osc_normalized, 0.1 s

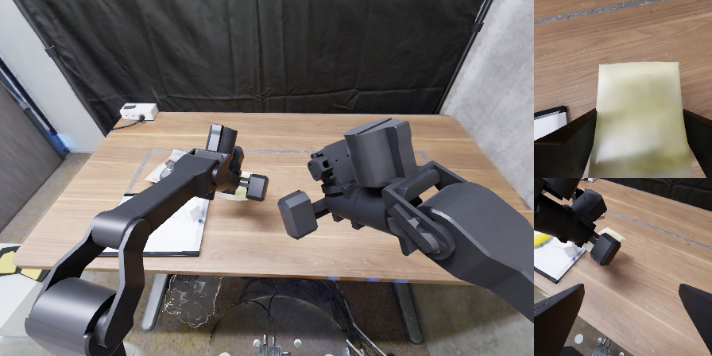R 341 -35 280, 68 39 -62, 50 -87 0, 86. L 494 130 120, 59 -15 -80, -25 -97 0, 65. Camera 46 38 629, 68 2 -73, 2 -100 -1

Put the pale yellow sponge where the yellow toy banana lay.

[0.000, 0.000, 0.000, 0.000, 0.000, 0.000, -1.00, 0.020, -0.002, -0.008, 0.000, 0.000, 0.000, 0.44]
